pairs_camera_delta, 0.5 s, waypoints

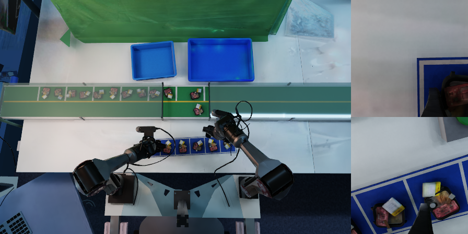R 188 86 1148, 3 26 97, 96 25 -9, 57. L -113 133 1209, 0 5 100, 100 -1 0, 41. Camera 1231, -2 -24 -97

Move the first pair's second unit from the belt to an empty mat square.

R: grip=-1 | L: position x=-1 y=+2 z=+9 rotation rx=-0.9 ry=-0.5 rz=+0.1 grip=+15
